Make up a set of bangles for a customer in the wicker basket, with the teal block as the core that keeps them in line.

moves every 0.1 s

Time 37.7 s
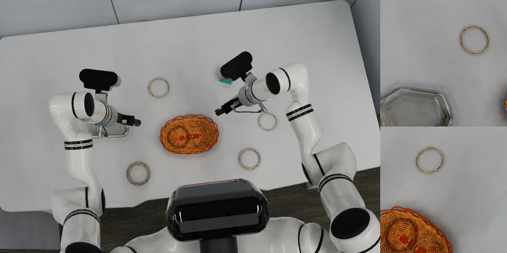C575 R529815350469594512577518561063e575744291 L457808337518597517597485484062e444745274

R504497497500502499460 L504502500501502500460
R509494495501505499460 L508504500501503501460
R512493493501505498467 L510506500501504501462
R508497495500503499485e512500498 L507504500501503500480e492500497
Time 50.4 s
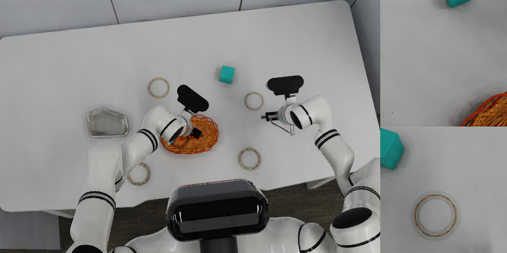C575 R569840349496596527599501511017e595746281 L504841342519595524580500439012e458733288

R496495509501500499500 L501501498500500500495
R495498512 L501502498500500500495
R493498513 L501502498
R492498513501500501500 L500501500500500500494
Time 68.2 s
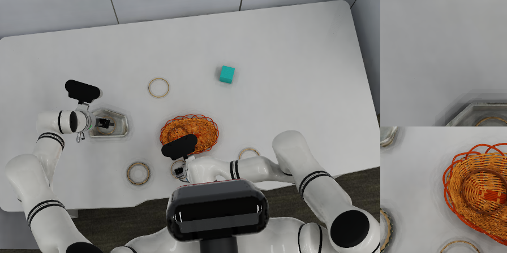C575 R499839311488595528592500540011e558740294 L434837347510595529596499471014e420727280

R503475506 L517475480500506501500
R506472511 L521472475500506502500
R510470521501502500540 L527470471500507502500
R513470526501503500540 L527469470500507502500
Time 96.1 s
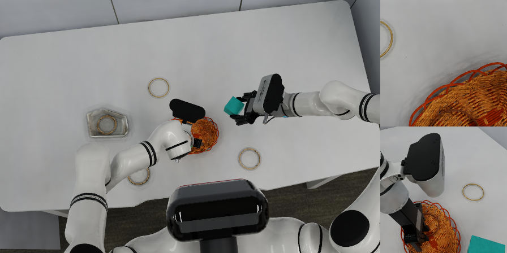C575 R534799343440577521534500594046e610694303 L501838331509596526595500468018e451735287

L499502503
L498502502
L499503501
L500503500
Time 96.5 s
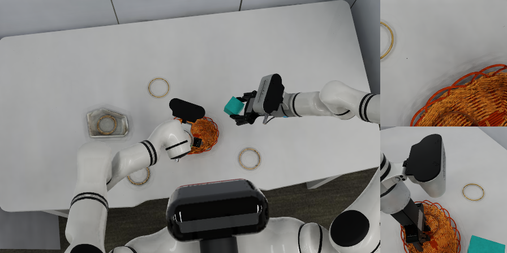C575 R534799343440577521534500594046e610694303 L501839332509596527595500468018e452734288

L500503500
L500502500
L499503500
L499503500e502495504
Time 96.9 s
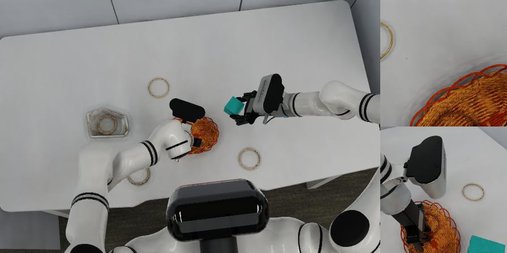C575 R534799343440577521534500594046e610694303 L501840332509596527595500468018e453734288

L499504499e502495504
L500502502
L499502502
hold
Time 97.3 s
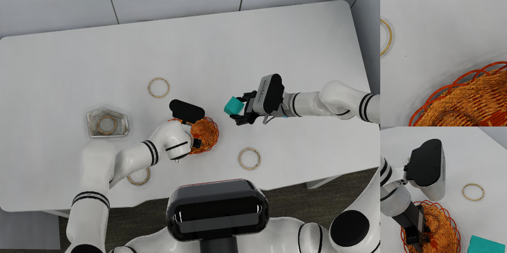C575 R534799343440577521534500594046e610694303 L501841332509596527595500468018e453733288

hold
hold
hold
L499501500500501500491
L499502500500500500491
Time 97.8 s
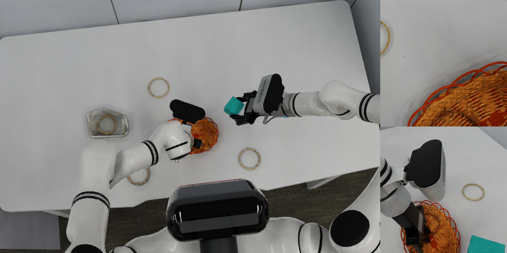C575 R534799343440577521534500594046e610694303 L501841332509596527595500468013e453733288

L499502500500500500494
L500502500500500500489
L500502500500500500490
hold
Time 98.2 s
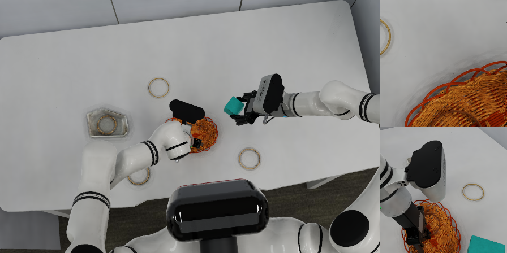C575 R534799343440577521534500594046e610694303 L501842332509596527595500468003e454734288

hold
hold
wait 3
L500496499
L500492499
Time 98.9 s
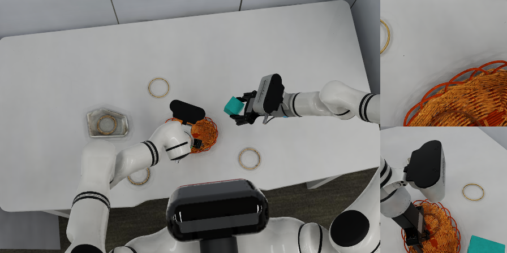C575 R534799343440577521534500594046e610694303 L501841332509596526595500468003e453733289

L499480501
L498470503
L485465498500504500497
L470464492500508500497
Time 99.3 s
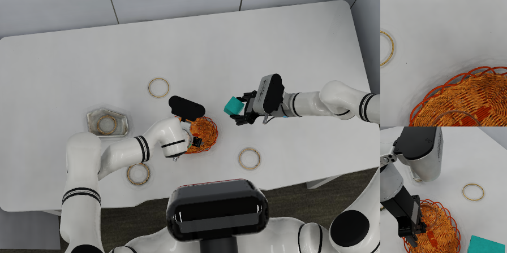C575 R534799343440577521534500594046e610694303 L501831330511596526594499465003e447728291

L455468490501509501497
L452471488501510501497
L451472485500510501497
L452472486500509501497
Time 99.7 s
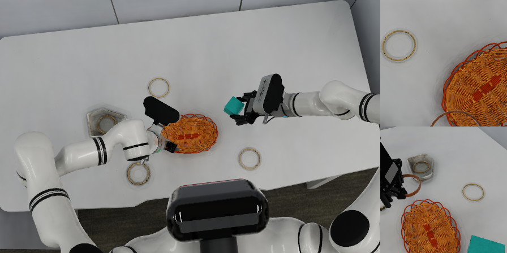C575 R534799343440577521534500594046e610694303 L482817324515596524586499449003e424717289

L456474487500508501497
L459476488500507500497e461475476
L467480490500506500497e469480477
L471485491500504500497
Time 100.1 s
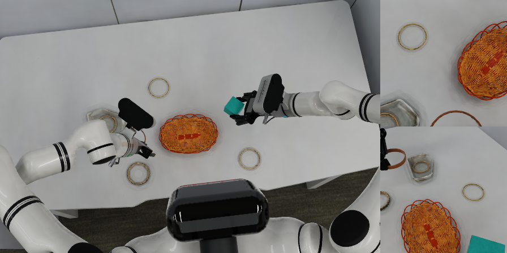C575 R534799343440577521534500594046e610694303 L468808320517596522579500439003e410707282

L481489493500503500497
L486492496500502500497
L494495499
L497498500
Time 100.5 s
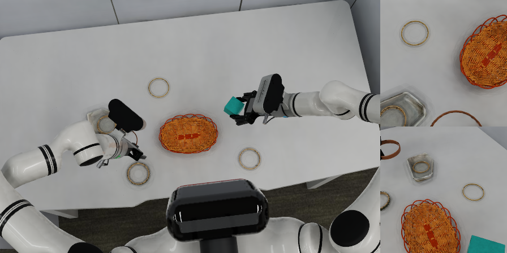C575 R534799343440577521534500594046e610694303 L464805318518596521578499437003e406703278

hold
hold
R496504498
R492508497
R491509496
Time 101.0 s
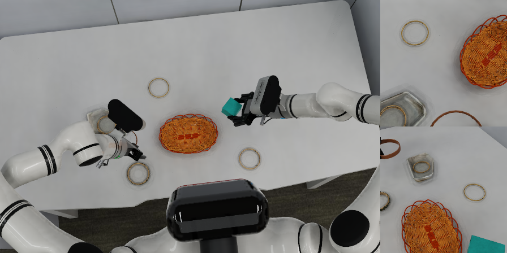C575 R531801342440577521534500594046e609696304 L463805318518596521578499437003e406703278

R491509496
R491510497
R490511496
R490511497
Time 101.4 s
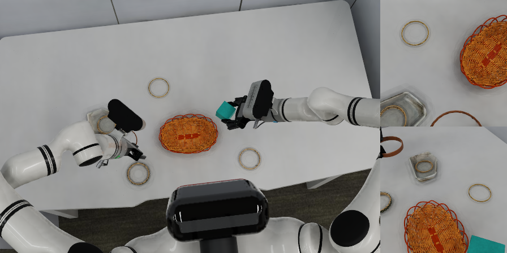C575 R528804341440577521533500594046e607699305 L463805318518596522578499437003e406703278

R490511497
R491511496
R491511496
R490511496
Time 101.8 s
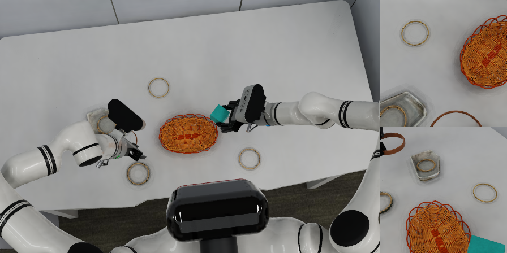C575 R524809340440577521534500594046e604704306 L463805318518596522578499437003e406703278

R490511496
R490511496
R490511497
R490511496
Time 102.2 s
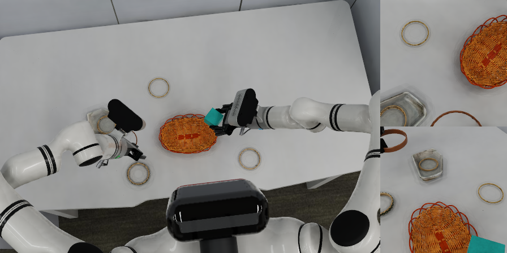C575 R519813339440577521534500594046e601708307 L463805318518596522578499437003e406703278

R490511496
R490511496
R490511496
R490511496
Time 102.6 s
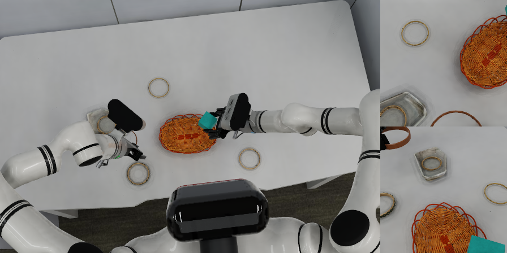C575 R515817338439577521534500594046e598712307 L463805318518596522578499437003e406703278

R490511496
R490511496
R490511496
R490511496
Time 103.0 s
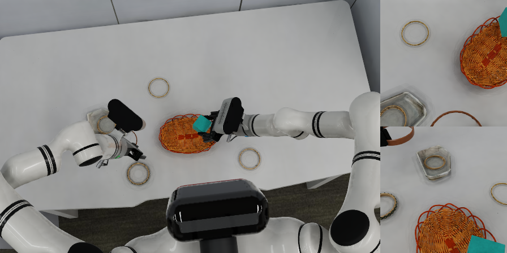C575 R511821336439577521533500594046e595717307 L463805318518596522578499437003e406703278

R490511496
R489511495
R490510496
R490510496
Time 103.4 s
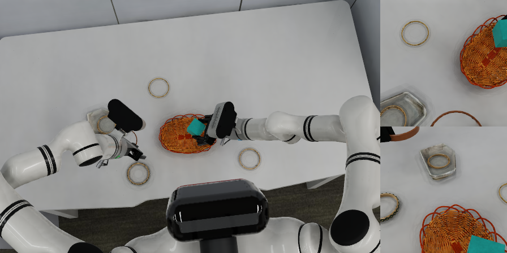C575 R507824335439576521533500594046e591720307 L463805318518596522578499437003e406703278

R494507498
R495506497
R495507498
R494508497
